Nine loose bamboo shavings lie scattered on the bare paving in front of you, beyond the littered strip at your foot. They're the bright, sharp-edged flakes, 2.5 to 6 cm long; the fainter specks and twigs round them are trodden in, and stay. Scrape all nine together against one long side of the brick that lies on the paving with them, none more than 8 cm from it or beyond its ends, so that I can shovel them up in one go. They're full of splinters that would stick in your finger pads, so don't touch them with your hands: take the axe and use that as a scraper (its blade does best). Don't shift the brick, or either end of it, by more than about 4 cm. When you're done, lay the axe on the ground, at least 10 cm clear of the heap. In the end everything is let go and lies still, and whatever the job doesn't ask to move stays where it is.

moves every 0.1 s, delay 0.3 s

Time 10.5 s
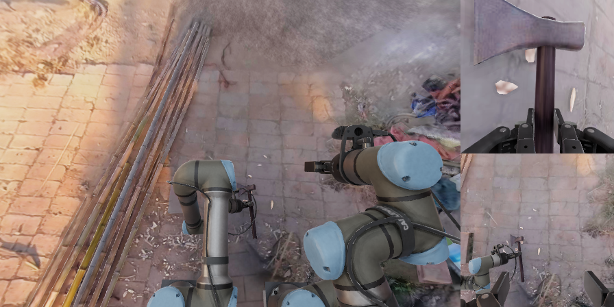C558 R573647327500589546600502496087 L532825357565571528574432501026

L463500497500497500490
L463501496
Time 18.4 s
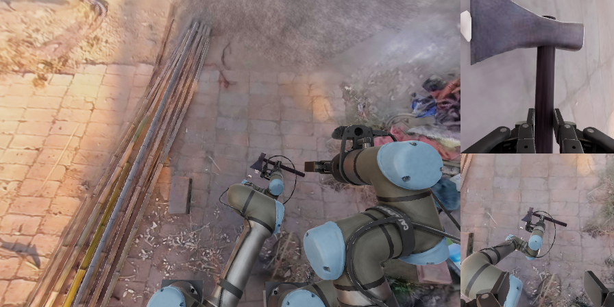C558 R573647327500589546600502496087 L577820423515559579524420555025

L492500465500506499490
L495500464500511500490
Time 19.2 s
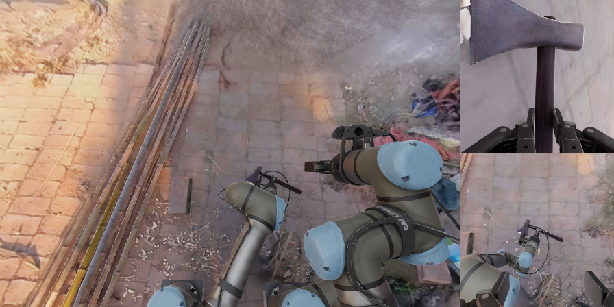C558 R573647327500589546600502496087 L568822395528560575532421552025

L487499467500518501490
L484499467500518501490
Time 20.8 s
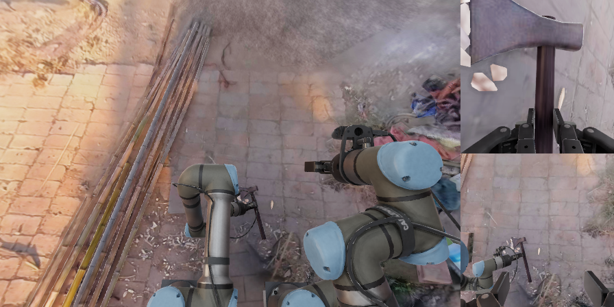C558 R573647327500589546600502496087 L537826354571564529565425508025

L464499493500509500490
L463499495501507500490
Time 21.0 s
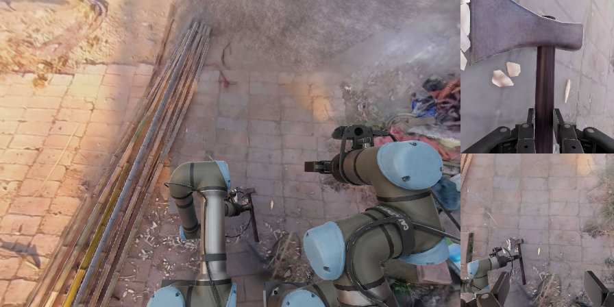C558 R573647327500589546600502496087 L531826351572565523566425503025

L463499496501506500490
L463499498501504500490
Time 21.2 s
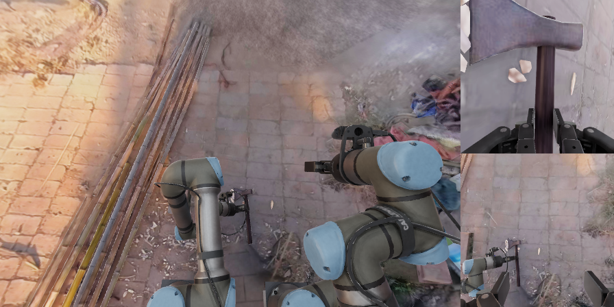C558 R573647327500589546600502496087 L524827350573565519567425499025

L463500499500504500490
L463500501
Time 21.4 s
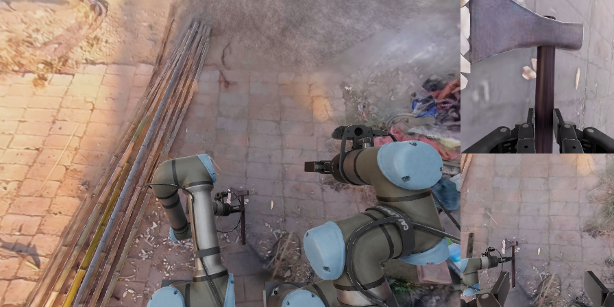C558 R573647327500589546600502496087 L517827349574565516566425495025

L463500502
L463499503
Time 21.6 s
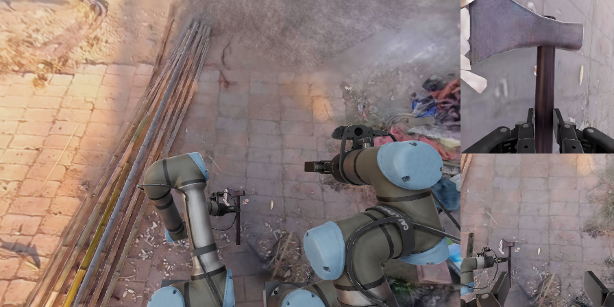C558 R573647327500589546600502496087 L512827349574565515566425494025

L463499503501498500490
L464499504501497500490
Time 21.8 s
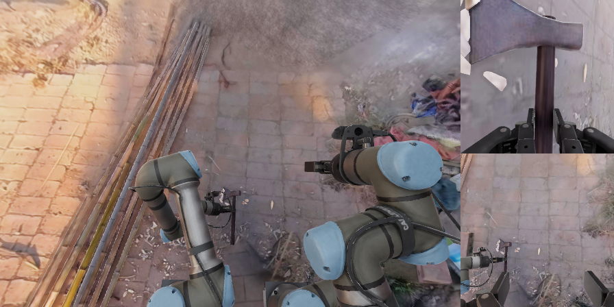C558 R573647327500589546600502496087 L506827349575565513566425493025

L464500505500496500490
L464500506500494499490
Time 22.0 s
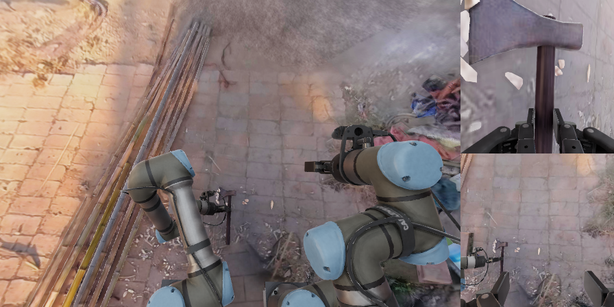C558 R573647327500589546600502496087 L499827349575565514566425493025

L463499507500493499490
L463499506500491499490
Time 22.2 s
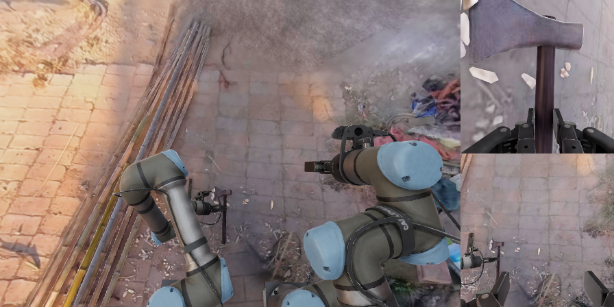C558 R573647327500589546600502496087 L491827350574565516566425495025

L464499505499490499490
L468499506500490499490
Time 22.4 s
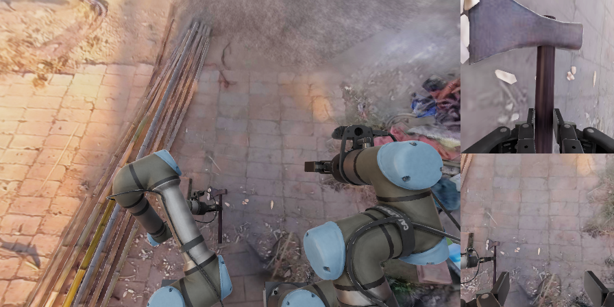C558 R573647327500589546600502496087 L483827352574565520566425498025

L474499504500492499490
L490493502500495499490
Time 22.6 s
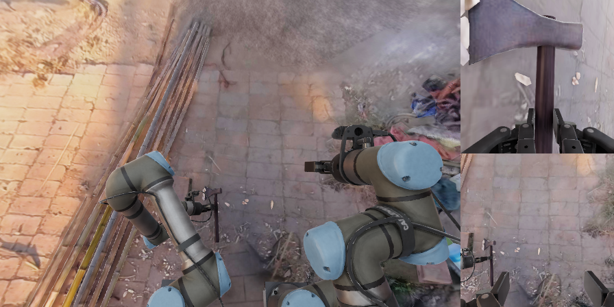C558 R573647327500589546600502496087 L477827353573565524566425502025

L502486501
L518475500500500500490
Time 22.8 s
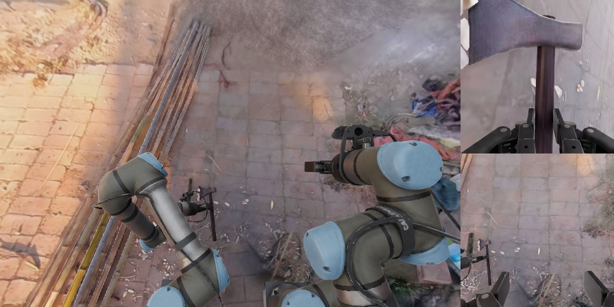C558 R573647327500589546600502496087 L472827354572564528565425505025

L524470499500502500490
L541474493500504500490
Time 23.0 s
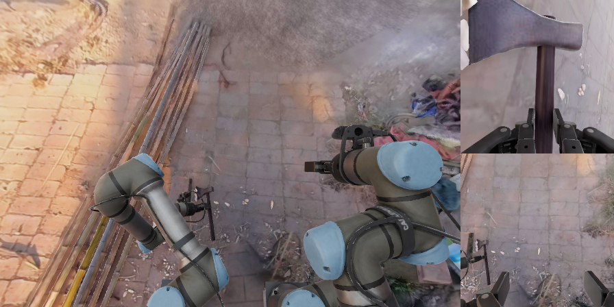C558 R573647327500589546600502496087 L471825354571564529565424507025

L552482489500505500490
L565490484500507500490
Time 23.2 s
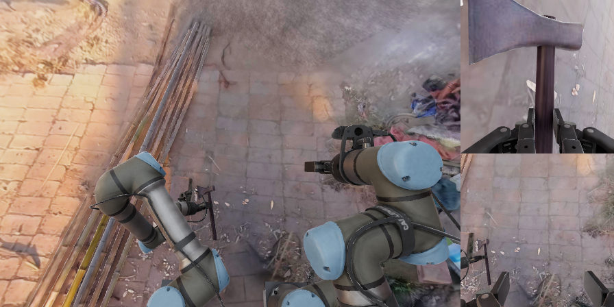C558 R573647327500589546600502496087 L475820354571564528565425506025

L567494483500507500490
L569497482500508500490
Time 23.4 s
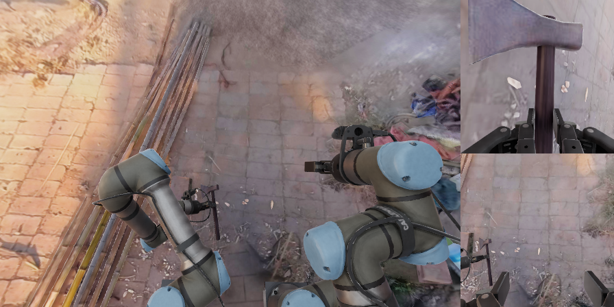C558 R573647327500589546600502496087 L484817352572564526566425504025

L569498482500507500490
L569499481501507500490
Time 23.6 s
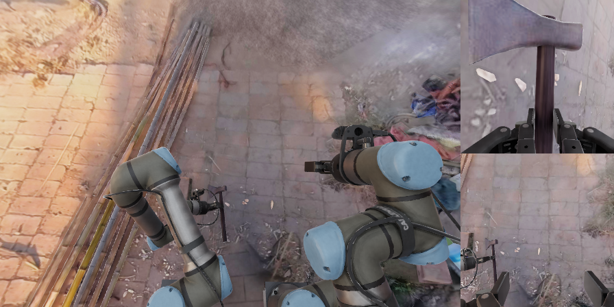C558 R573647327500589546600502496087 L496816349573564523566425501025

L569501482501507501490
L569502482501508501490
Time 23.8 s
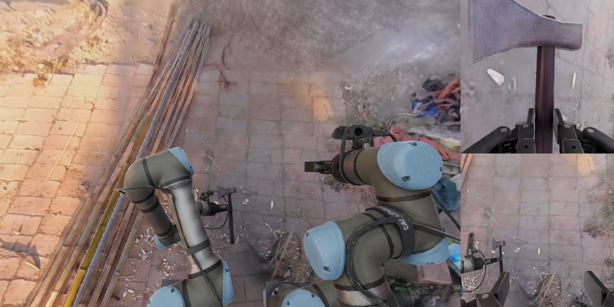C558 R573647327500589546600502496087 L505815347573565521566425499025

L569503482500508501490
L568503481500507500490
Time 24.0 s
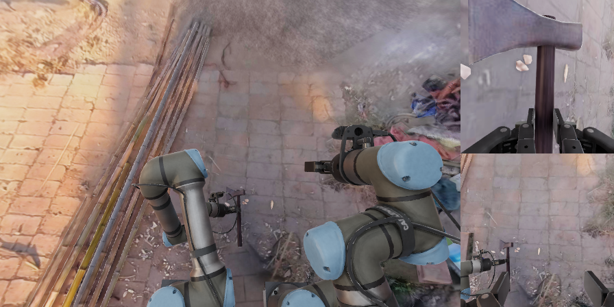C558 R573647327500589546600502496087 L521815343574565517566425494025

L568504482500507500490
L568505482500507500490
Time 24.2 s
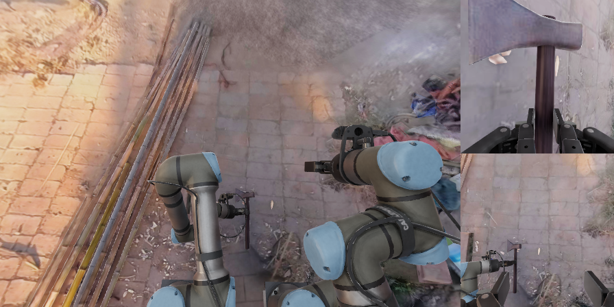C558 R573647327500589546600502496087 L533816340574565513567426491025

L568505482500508501490
L567506482500507501490
